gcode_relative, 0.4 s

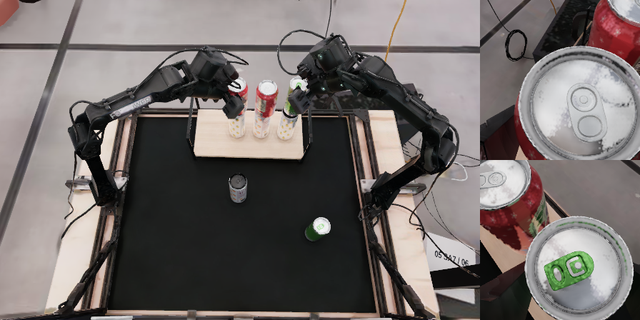R 253 -158 314, 40 48 -78, 76 -65 -1, 53. L 258 22 293, 39 -64 -66, -86 -51 0, 65. Camera -291 3 1048, 40 1 -92, 1 -100 0

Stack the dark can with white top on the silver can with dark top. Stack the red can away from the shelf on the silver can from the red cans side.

T1 G91 G1 X-0.8 Y0.5 Z-8.1 A0.0 B-0.1 C0.0 S36.3
T2 G91 G1 X-0.4 Y0.8 Z-14.1 A-0.1 B0.0 C0.0 S49.3
